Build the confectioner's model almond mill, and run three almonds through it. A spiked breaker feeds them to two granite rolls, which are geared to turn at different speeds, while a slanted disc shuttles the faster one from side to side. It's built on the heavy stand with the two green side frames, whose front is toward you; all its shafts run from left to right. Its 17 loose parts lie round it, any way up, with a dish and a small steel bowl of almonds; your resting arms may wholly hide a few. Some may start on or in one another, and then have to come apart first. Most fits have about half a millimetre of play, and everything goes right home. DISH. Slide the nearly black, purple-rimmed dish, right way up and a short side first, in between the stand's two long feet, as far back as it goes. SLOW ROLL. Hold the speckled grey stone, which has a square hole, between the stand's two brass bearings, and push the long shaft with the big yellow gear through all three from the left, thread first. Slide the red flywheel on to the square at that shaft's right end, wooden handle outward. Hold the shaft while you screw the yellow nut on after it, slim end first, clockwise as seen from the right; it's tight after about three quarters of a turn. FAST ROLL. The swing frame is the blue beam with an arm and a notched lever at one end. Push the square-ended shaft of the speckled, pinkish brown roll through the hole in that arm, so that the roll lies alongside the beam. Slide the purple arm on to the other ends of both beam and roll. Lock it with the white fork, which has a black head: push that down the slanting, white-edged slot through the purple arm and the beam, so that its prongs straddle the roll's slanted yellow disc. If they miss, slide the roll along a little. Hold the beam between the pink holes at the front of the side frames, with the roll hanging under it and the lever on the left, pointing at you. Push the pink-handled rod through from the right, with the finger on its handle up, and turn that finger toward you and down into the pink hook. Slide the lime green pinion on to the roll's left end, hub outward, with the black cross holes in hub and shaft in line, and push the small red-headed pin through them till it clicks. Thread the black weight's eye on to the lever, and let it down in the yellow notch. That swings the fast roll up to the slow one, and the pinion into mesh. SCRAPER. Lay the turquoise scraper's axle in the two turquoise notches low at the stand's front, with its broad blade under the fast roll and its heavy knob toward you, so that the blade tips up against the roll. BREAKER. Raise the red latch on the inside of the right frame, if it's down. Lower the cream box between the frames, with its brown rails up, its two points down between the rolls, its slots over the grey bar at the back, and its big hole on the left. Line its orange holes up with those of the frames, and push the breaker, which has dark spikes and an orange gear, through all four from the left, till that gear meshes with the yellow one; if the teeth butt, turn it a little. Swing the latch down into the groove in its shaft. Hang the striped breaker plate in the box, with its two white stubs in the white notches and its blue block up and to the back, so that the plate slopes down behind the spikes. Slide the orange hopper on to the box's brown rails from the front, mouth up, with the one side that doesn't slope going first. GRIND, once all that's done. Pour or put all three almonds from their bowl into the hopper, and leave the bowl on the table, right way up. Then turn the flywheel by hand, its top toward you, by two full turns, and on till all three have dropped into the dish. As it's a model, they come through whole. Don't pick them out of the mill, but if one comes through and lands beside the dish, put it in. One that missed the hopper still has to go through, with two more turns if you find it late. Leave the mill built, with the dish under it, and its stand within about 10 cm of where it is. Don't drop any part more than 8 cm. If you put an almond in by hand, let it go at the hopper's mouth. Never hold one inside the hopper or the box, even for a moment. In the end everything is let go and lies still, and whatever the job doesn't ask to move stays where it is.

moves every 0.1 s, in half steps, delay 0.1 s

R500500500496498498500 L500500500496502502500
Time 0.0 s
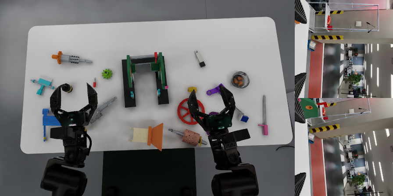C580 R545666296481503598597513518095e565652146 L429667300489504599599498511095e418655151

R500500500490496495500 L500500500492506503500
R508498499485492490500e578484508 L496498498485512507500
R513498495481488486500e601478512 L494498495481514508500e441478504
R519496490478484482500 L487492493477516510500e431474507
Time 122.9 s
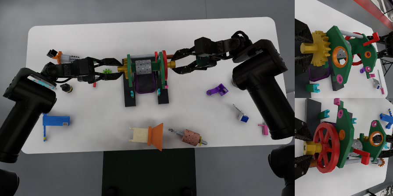C580 R519687317429571501492491599029e588628234 L470686314580556523507529405022e393634218

R496500500490500499490 L498500500512500501490
R496500500488500499490 L498500500514500499490
R496500500488500499490 L498500500514500499490
R496500500488500501490 L498500500512498501490
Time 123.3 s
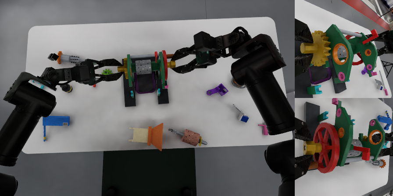C580 R519687317430571495492499600029e585627237 L471686314580554528507537407023e391635216

R496498500488500501490 L498498500514498501490
R498498500490500499490 L498498500514500501490
R498500500490500499490 L498498500512500501490
R496500500488500501490 L498498500512500501490
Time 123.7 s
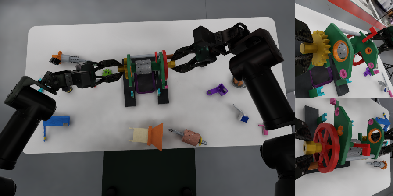C580 R519687317430571491492505600029e582626240 L471686314579552532507544410023e390635214

R496498500488500501490 L498498500514500501490
R498498502494500499490 L496498500514500501490
R498498502 L496498500514500499490
R496498500 L496498500508500499490
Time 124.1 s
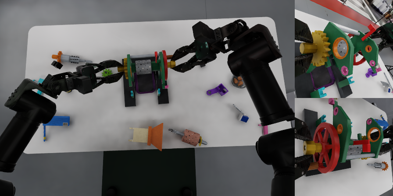C580 R519688317431571487492510599029e579625242 L471686314579549537507552415024e390636213

L496498500
L496498500
L496498500
L496498500
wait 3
R500500500500500500520 L498500500500500500520
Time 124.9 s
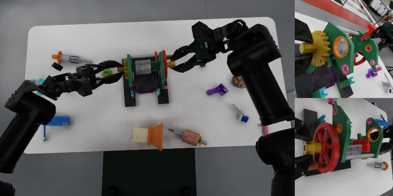C580 R519687317431571487492511599029e579625242 L471686314579549537507553416024e390636212

R500500500500500500520 L498500500500500500520
R502500500500500500516 L498500500500498502516
R504502500500500500507 L496502502500498502507
R504502500
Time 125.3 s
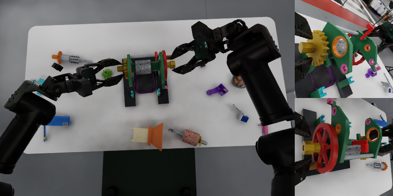C580 R519687317430571487492510599047e579625242 L471686313579549537507553416041e389636212

L496502504
hold
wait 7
R510500501
R522500502
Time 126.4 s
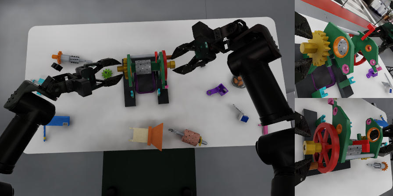C580 R519687317430570487492511599047e579624242 L470686314579549537507553416042e389635211

R542500504500502500540 L492494495
R556498507500502500540 L485490490
R565500492500504502532 L469484485
R566504478500506504515 L462482480
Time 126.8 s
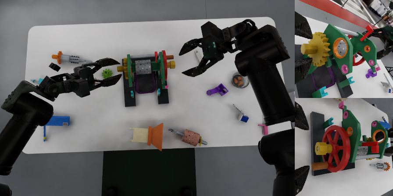C580 R530687316429570488493510599087e584625239 L467683312579549538507553416042e386634210

R553510475500506504505 L469484485
R532514459499508508500 L468486481500502500530
R524514442501512512500 L460484474500502500530
R533522429501514514500 L450484475500500502522
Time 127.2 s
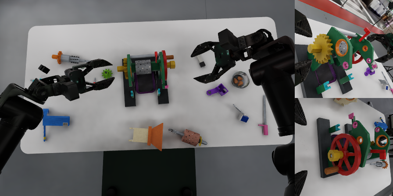C580 R537689309425565493498509600089e593627231 L460680309579549537507553416063e382630206

R521516452499506508500 L472490483500500502509
R517516453499506506500 L466498475499498508500
R513512445501510510500 L452502461497498514500
R525524426499512510500 L438504454496498518500
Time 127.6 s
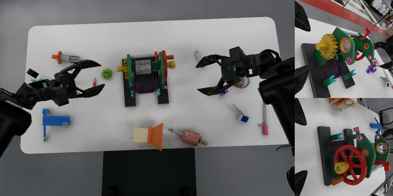C580 R540691299420559499505509600089e602630219 L452679304576553538505553415071e376624201

R515518449499506508500 L463504468499498510500
R513516449499506506500 L463508466497498510500
R514512443501510510500 L452512457496498516500
R521522426499510510500 L438512454496496520500
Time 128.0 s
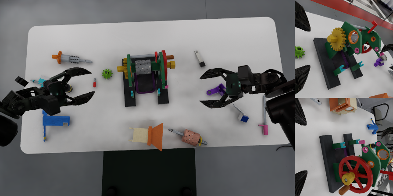C580 R543693289416553505510508599089e609629206 L443679297570560539502553415071e370615195

R513520447497506506500 L463510466497498512500
R511518449497506506500 L463512464497500510500
R512512443501510510500 L452514455497498514500
R519522426499510510500 L441516450496496518500
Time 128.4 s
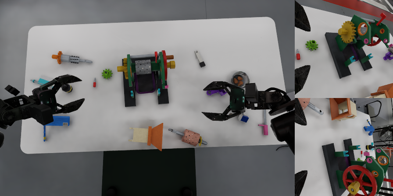C580 R545696279413548511516508598089e614627196 L433681291563567540499552415071e366604191

R511518447497506506500 L466514462497500512500
R511518449497506508500 L464516462495500512500
R510512443501510512500 L452516455497498514500
R517526425497512510500 L443518448496496516500
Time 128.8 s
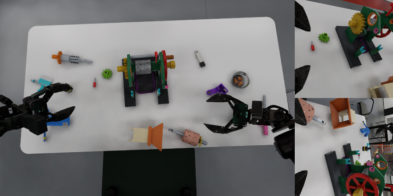C580 R548699266410540517522509597089e617624187 L422683282554574540495551414071e364592187

R511520447495506506500 L466516460495498510500
R509518451497506508500 L464516460495500512500
R509514445501512512500 L452518455497498514500
R509526425499514512500 L443520448494496518500
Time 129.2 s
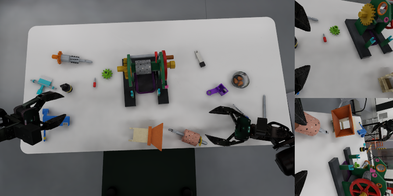C580 R550701257409535522527510596089e618624181 L415685276548578540492549413071e364582186

R505520446497508508500 L464516462495498512500
R500520458497508508500 L463516464497498512500e508458505
R496516459501510512500 L452522455496498516500e510450505
R491524447499512514500 L443526446494498520500
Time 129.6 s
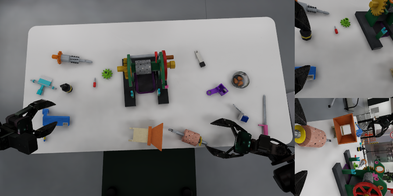C580 R550704248408527528532511594089e617625175 L406688269539583540489547412071e365574185

R494518463497508508500 L463518464495498512500
R487514485 L471520469495498512500
R482508500e491512489 L467526473497498514500
R476508502e489514489 L471526471497498514500
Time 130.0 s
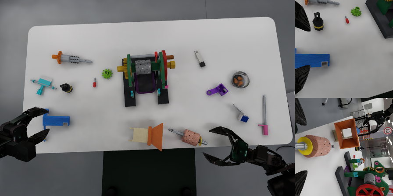C580 R546707243408525531535513593089e614629171 L397693263529588539486544411071e366569185

R482504502 L476522476497496510500
R488502501 L484514480497498506500
R494500501 L491516489
L496518498
